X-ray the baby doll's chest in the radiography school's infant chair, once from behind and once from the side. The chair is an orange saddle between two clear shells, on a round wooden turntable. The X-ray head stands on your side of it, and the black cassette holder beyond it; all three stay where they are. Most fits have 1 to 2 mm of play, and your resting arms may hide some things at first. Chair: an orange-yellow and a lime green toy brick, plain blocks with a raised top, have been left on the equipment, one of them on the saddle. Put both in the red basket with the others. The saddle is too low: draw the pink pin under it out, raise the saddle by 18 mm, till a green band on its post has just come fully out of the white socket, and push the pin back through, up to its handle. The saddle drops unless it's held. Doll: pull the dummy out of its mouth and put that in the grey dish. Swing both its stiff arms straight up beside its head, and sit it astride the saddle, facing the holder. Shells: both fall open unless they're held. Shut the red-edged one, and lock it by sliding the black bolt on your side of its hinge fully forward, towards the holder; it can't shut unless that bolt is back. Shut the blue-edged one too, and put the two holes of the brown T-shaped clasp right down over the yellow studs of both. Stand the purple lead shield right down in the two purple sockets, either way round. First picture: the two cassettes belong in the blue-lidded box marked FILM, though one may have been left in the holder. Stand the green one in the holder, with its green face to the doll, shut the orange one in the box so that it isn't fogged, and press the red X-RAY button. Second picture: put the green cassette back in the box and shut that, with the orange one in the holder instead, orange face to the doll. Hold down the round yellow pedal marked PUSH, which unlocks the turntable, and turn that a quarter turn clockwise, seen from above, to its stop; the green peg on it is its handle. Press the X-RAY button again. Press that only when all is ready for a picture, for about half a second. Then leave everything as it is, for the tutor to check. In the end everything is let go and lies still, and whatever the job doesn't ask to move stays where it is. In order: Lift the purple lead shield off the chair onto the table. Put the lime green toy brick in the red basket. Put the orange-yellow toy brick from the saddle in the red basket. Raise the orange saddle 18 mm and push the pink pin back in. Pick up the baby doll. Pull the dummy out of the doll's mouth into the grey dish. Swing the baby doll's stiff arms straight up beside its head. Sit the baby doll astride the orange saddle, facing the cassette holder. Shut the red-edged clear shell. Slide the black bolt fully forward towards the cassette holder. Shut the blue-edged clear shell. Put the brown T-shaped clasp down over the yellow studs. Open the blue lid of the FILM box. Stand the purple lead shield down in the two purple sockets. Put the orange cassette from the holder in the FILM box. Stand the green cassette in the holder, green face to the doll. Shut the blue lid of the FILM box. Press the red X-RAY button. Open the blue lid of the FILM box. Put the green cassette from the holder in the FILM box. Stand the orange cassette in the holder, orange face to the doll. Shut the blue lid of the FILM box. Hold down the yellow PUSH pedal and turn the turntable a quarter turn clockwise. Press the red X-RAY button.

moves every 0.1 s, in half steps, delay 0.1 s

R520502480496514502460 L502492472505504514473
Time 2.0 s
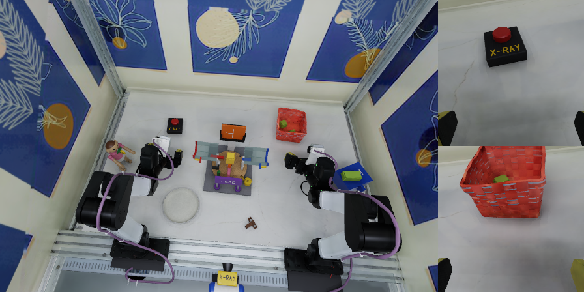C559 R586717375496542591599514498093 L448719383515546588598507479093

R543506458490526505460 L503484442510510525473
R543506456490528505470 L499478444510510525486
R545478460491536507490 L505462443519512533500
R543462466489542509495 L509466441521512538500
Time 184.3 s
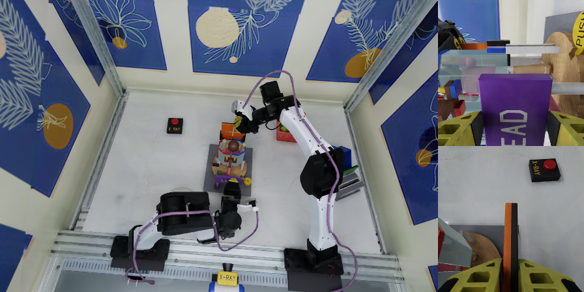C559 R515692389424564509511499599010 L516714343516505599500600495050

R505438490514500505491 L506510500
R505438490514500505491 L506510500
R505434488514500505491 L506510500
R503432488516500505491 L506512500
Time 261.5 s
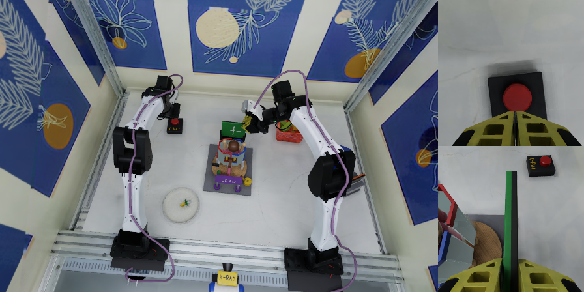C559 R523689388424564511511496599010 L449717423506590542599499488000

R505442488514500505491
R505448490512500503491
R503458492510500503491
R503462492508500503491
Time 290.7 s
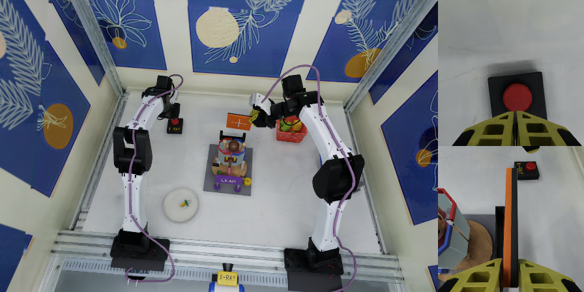C559 R529681389424562518515490598010 L449717423506590542599499488000

R474504478487490515491
R474504478487490515491
R476504480487490515491
R481502484489492513491
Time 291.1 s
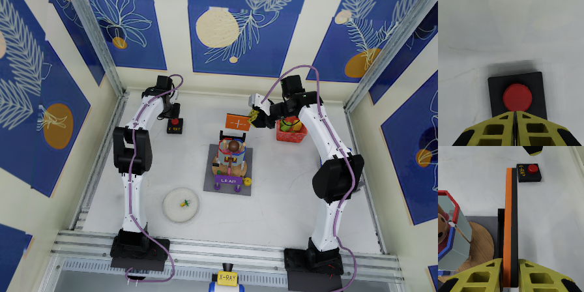C559 R528681389423561517514491599010 L449717423506590542599499488000

R487504487491494511491
R493500491493496507491
R497500492494498504491
R500500496
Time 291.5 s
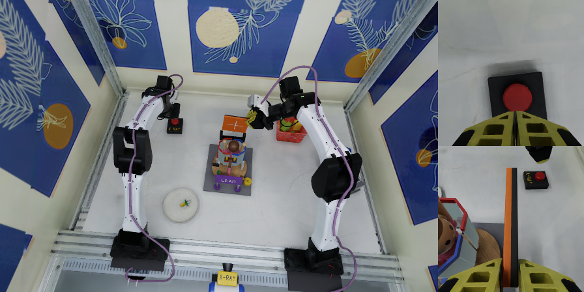C559 R525681387419558512511494599010 L449717423506590542599499488000

hold
hold
hold
hold
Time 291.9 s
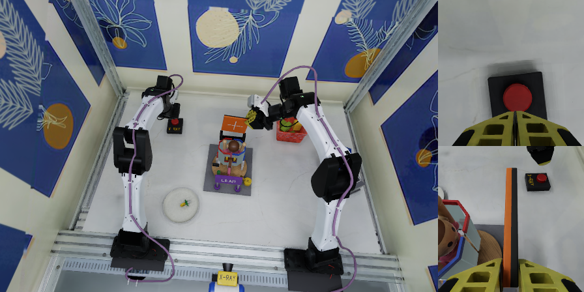C559 R525681387418557511510495599010 L449717423506590542599499488000

hold
hold
hold
hold
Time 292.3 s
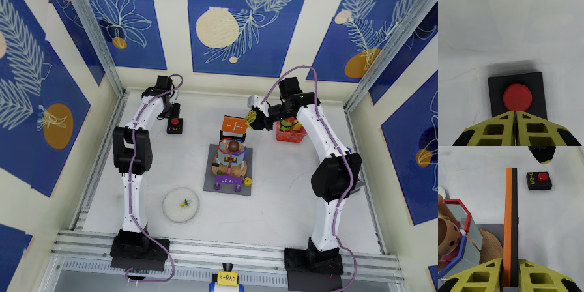C559 R525682386419557511510496599010 L449717423506590542599499488000

hold
R503502508500502500491
R505506512498502504491
R505506514496502504491
R503502512
R503494508
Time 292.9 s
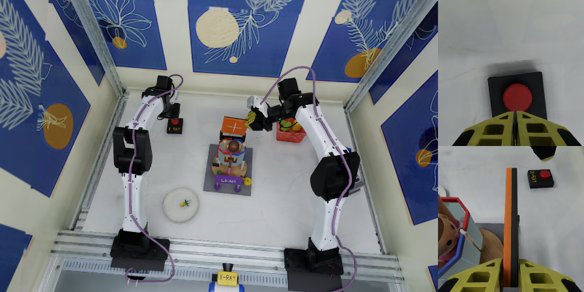C559 R525684387419557509511499599010 L449717423506590542599499488000

R502486506
R502484504
R504486504
R504488504
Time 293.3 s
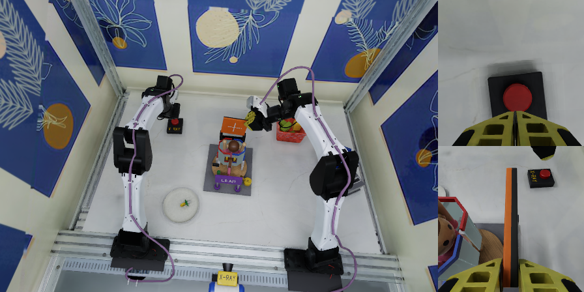C559 R525684387418557509511500599010 L449717423506590542599499488000

R504488504
R504490504
R502492504
R502494502
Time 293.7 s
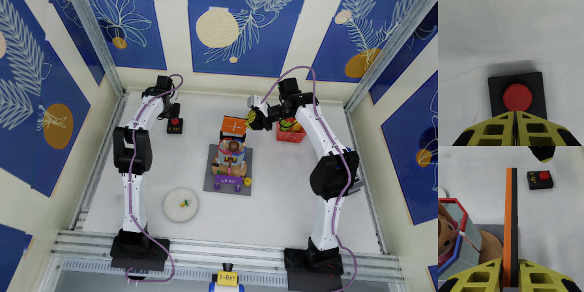C559 R525684387418556509511500599010 L449717423506590542599499488000

R500494502
R500496502
R500496500
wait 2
R502504502498500502491
R504510502
R504510502
R502516504496500500491
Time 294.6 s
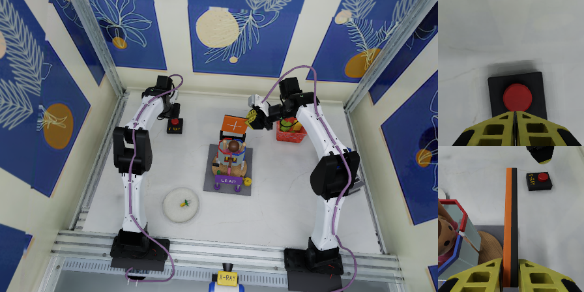C559 R525683388417555509511499599010 L449717423506590542599499488000

R500524502494498500491
R500526502494498500491
R496530500496498496491
R494532498497498490491
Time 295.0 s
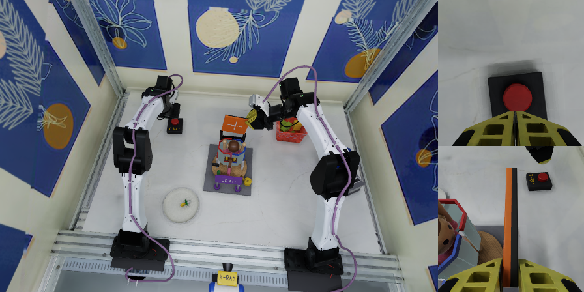C559 R526683388417555509511500599010 L449717423506590542599499488000

R492532497499498488491
R492538499499500486491
R492542499499500482491
R490544499499500482491
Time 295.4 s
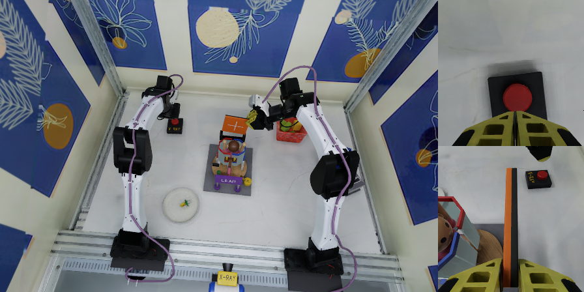C559 R526684388418556510512500599010 L449717423506590542599499488000

R488546497499498484491
R490550499497498484491
R494550502497500484491
R496554504495500486491
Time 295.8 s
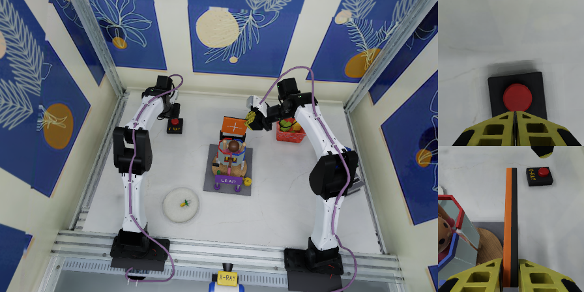C559 R525685388419558509511499599010 L449717423506590542599499488000

R498560506493500487491
R500556506493500489491
R501556508495500488491
R501554508495500488491
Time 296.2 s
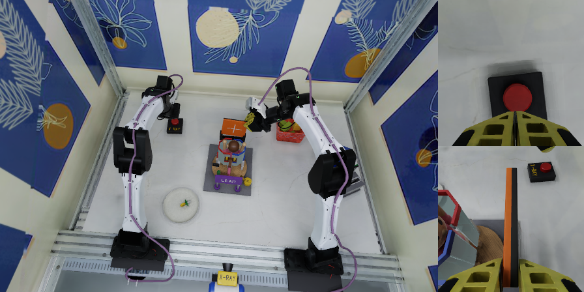C559 R525688388420559508511502599010 L449717423506590542599499488000

R500548506495500490491
R500548506495500490491
R501548508495500490491
R501548508495500490491
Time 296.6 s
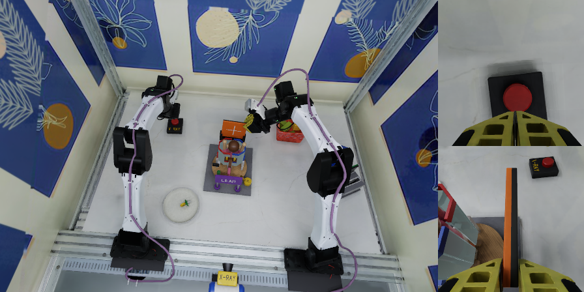C559 R525691388420560506511505599010 L449717423506590542599499488000

R500542506497500490491
R502536506499500490491
R502534506499500490491
R502534506499500490491
R500534506499500490491
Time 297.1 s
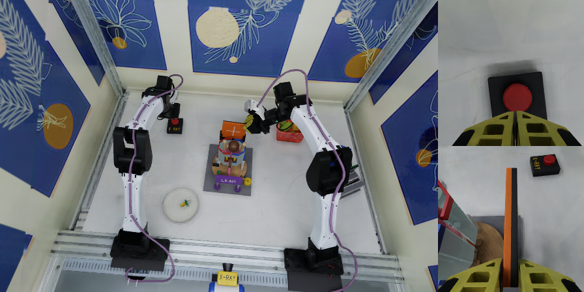C559 R525692389420560506511505599010 L449717423506590542599499488000

R502532506499500492491
R500500500500500500491
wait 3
R498502498502500498491
R496504496
R496504496506500496491
R496506496506500496491
R496510496508500495491
R496516496507500493491
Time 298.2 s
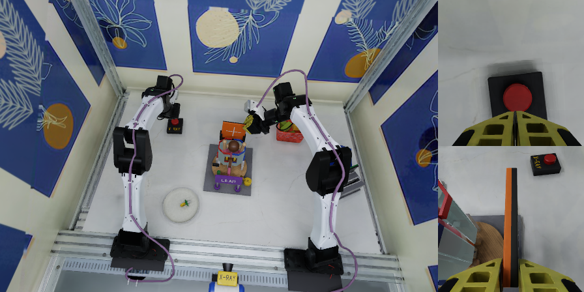C559 R525693389420560505511506599010 L449717423506590542599499488000

R494518497507500493491
R494522497505500494491
R494528497505500494491
R494532497505500492491
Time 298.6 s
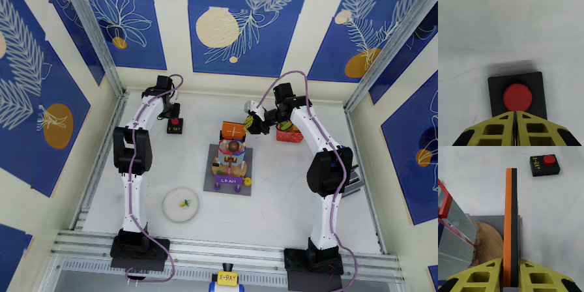C559 R525693388420560506511504599010 L449717423506590542599499488000

R494532497503500492491
R500500500500500500491
hold
hold
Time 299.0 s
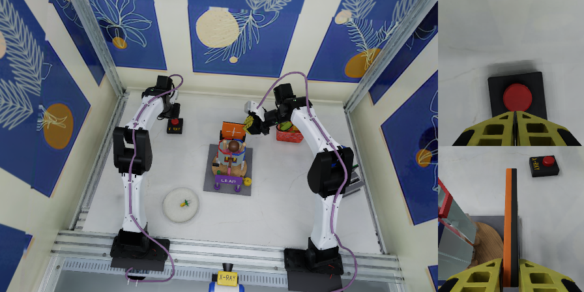C559 R525693388420559507511503599010 L449717423506590542599499488000

hold
R498500498
R498498498
R498502498502500498491
R498506498
R498510498
R496514498
R498518498502500496491
R496524498
R496528498
R496534498
R496532498
R496532498
R496532498
R496532498
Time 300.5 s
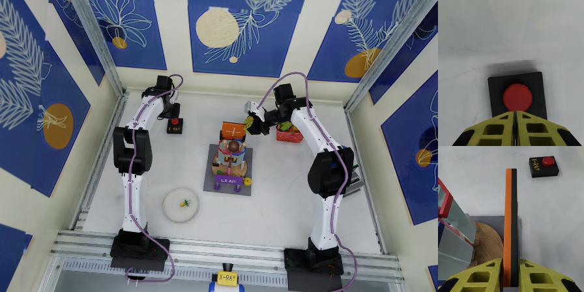C559 R525693388420559507511502599010 L449717423506590542599499488000

R496532498
R496532498
R496532498
R496532498
R498522496500500494491
R498512494499500492491
R496500496501498492491
R496490496503498492491
R498488496501498492491
R500486496
R500486496
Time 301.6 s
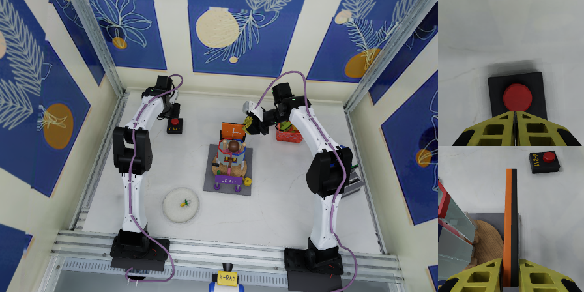C559 R524693388422562507511502599010 L449717423506590542599499488000

R500488496
R500488496
R500490496
R500490496
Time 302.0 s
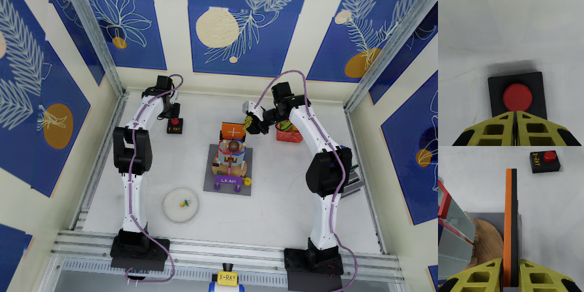C559 R524693388423563507510502599010 L449717423506590542599499488000

R500492496
R500492496
R500492498
R500492498
R500492498
R500492498
R500492498
R500492498
R500492498
R500492498
R500492498
R500492498
R500492498
R500492500
R500494500
R500494500
R500494500
R500494500
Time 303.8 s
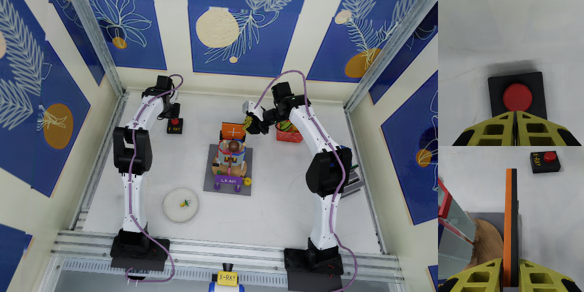C559 R524693388423563507510501600010 L449717423506590542599499488000

R500496500
hold
hold
hold
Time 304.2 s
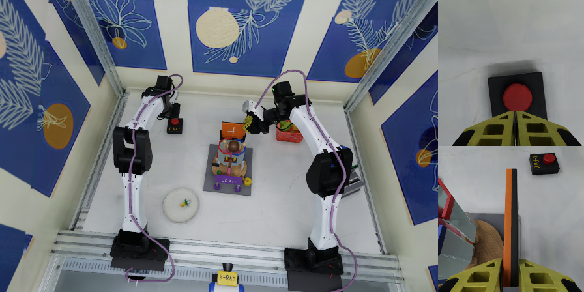C559 R524692388422563507510500600010 L449717423506590542599499488000

R498508500
R498514502496500500491
R498520502
R498526500494500498491
R498532502492500499491
R498536502490500499491
R498542502490500499491
R498546502488500499491
R498548502488500499491
R498546502488500499491
R498546502488500499491
R498546502488500499491
R498548502488500499491
R498546502488500499491
R498544502490500499491
R498534502492500499491
R500524500
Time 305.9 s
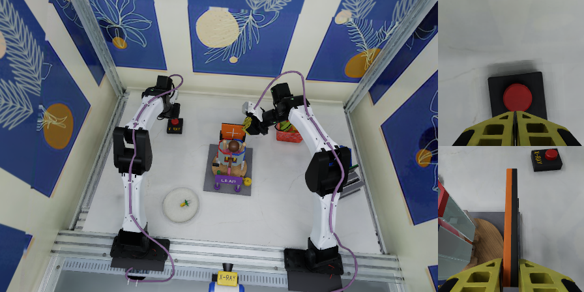C559 R524695388422563506510503599010 L449717423506590542599499488000

R500522500
R500522500
R500522500
R500500500500500500491
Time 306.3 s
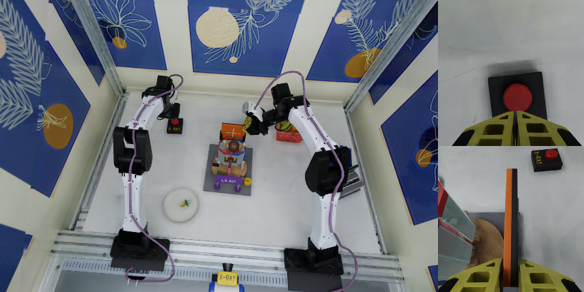C559 R524695388422562505510504599010 L449717423506590542599499488000

hold
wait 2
R500502500500500500514
R500502500500500500514
R500500500500500500512
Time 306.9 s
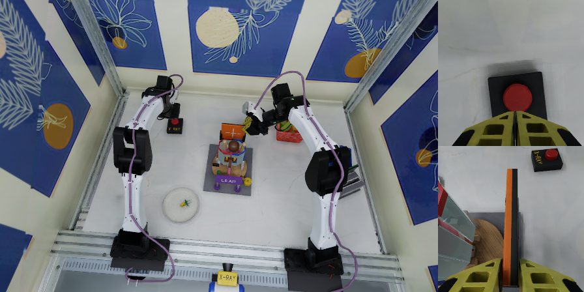C559 R524696389422562505510505599016 L449717423506590542599499488000

R500492498
R500486498
R500486498
R500486498
R500486498
R520474498506504502500
R538460499508508501500
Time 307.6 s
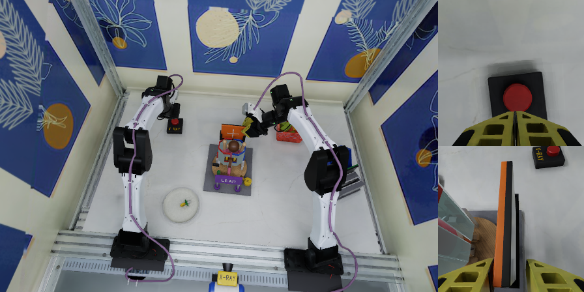C559 R524697388422563504510506599022 L449717423506590542599499488000

R552444498510512501500
R562428503514514503500
R575430508508528501500
R581442507502538500500
